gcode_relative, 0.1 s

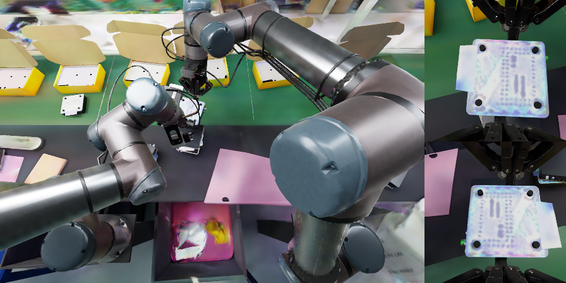R 506 72 165, -29 9 -95, 29 96 0, 0. L 391 119 158, 29 -7 -96, -28 -96 -1, 0. Camera 72 5 750, 39 0 -92, 0 -100 0

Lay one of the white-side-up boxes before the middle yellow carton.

T1 G91 G1 X5.0 Y-2.1 Z-1.5 A0.0 B0.0 C-0.4 S0.0
T2 G91 G1 X5.9 Y-1.2 Z-1.3 A0.0 B0.0 C-0.5 S0.0
